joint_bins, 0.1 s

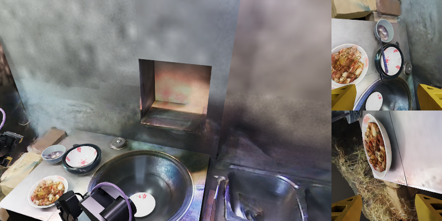R joints 67 99 38 32 5 93, 180 175 92, 40 77 -49, -24 -42 -87, 55. L joints 39 56 80 -67 11 -53, 211 355 348, 69 30 -66, 72 -17 67, 63. Camera -302 -391 943, 83 22 -52, 26 -97 0

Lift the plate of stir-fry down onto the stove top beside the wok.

128 128 128 128 128 128 150 128 128 128 128 128 128 174
